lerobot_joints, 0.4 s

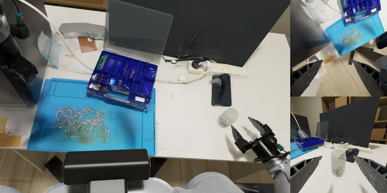R joints 33 42 -55 -80 64 -26 55, 287 -488 100, 92 37 -14, 38 -93 0, 82. L joints -80 -69 82 -107 -110 58 -42, 345 232 310, 0 1 -100, -58 -81 -1, 83. Camera 1 0 843, 47 -16 -87, -7 -99 14
{"right_j1.pos": 33.4, "right_j2.pos": 42.0, "right_j3.pos": -55.1, "right_j4.pos": -80.4, "right_j5.pos": 63.5, "right_j6.pos": -25.6, "right_j7.pos": 54.5, "right_grip.pos": 100, "left_j1.pos": -79.9, "left_j2.pos": -69.4, "left_j3.pos": 82.5, "left_j4.pos": -107.0, "left_j5.pos": -110.3, "left_j6.pos": 58.4, "left_j7.pos": -41.8, "left_grip.pos": 100}

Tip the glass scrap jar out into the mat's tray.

{"right_j1.pos": 42.1, "right_j2.pos": 40.2, "right_j3.pos": -64.2, "right_j4.pos": -75.9, "right_j5.pos": 61.5, "right_j6.pos": -27.4, "right_j7.pos": 51.9, "right_grip.pos": 100, "left_j1.pos": -79.9, "left_j2.pos": -69.5, "left_j3.pos": 82.5, "left_j4.pos": -107.0, "left_j5.pos": -110.3, "left_j6.pos": 58.4, "left_j7.pos": -41.8, "left_grip.pos": 100}
